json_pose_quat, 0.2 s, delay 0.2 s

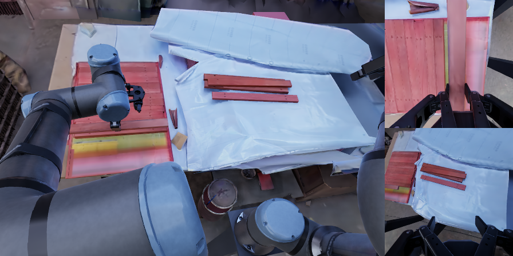R 309 -540 439, 31 23 -92, 15 -97 -19, 88. L 416 191 153, 0 5 -100, -100 0 0, 35. Camera -74 85 870, 52 -19 -83, -18 -98 11
{"right": {"position": [0.309, -0.540, 0.439], "rotation": [0.109, -0.978, -0.060, -0.167], "gripper": 0.088}, "left": {"position": [0.416, 0.191, 0.153], "rotation": [0.016, -0.708, 0.706, 0.019], "gripper": 0.035}}

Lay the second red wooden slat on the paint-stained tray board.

{"left": {"position": [0.416, 0.191, 0.120], "rotation": [0.014, -0.708, 0.706, 0.020], "gripper": 0.000}}
